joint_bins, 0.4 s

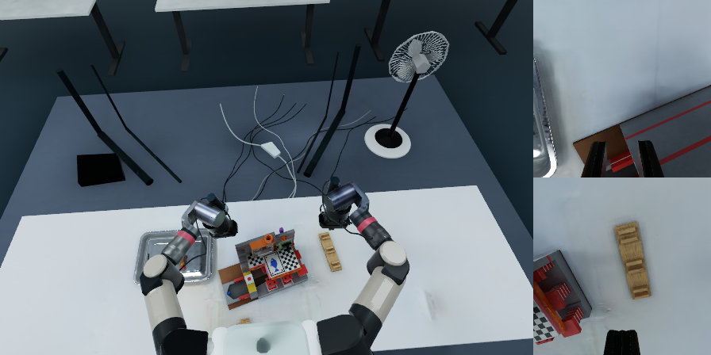R joints -84 -65 53 -70 -84 90 -60, 463 -307 237, -1 0 -100, -8 -100 0, 0. L joints -83 43 -50 -62 77 77 57, 498 127 170, 8 -23 -97, -2 -97 22, 24. Camera -96 -14 1426, 57 -3 -82, -8 -100 -2

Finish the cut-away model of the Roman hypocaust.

128 128 128 128 128 128 128 0 171 166 114 146 127 82 193 129
